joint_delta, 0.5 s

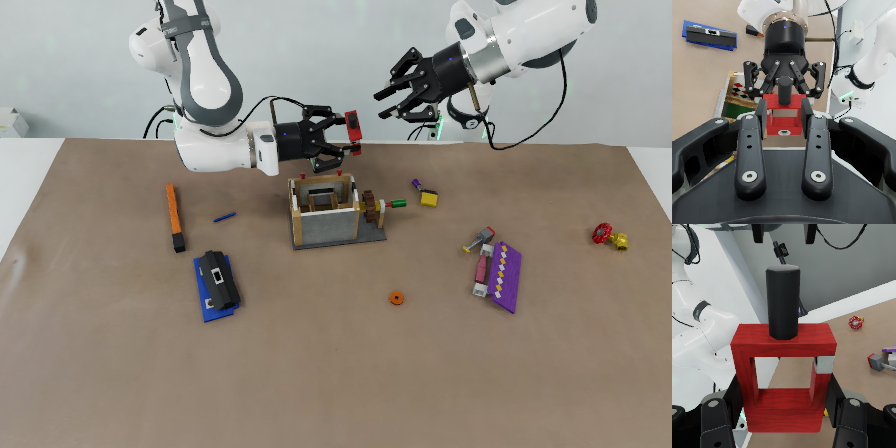R joints 50 2 -28 -134 96 99 -112, 383 31 246, -23 97 -4, 89 19 -41, 61. L joints -53 -21 26 -124 -45 115 61, 420 79 349, -10 -78 -62, -89 -20 40, 35. Camera 1073 -34 853, -60 3 -80, 2 100 3

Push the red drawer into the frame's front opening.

R500500500500500500500460 L485523482490474539516499
